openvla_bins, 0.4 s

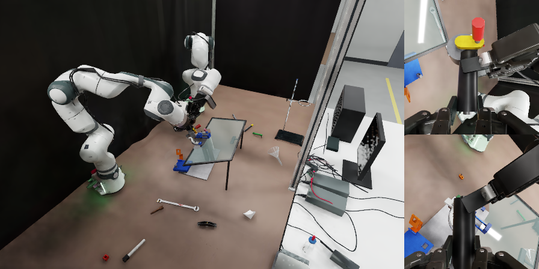R -76 -43 1327, 25 22 94, 84 -53 -10, 32. L -86 -91 1362, -52 83 -18, -36 -41 -84, 31. Camera 1122, 0 -80 -60

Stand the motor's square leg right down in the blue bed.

128 128 128 128 128 128 165 128 128 128 128 128 128 0
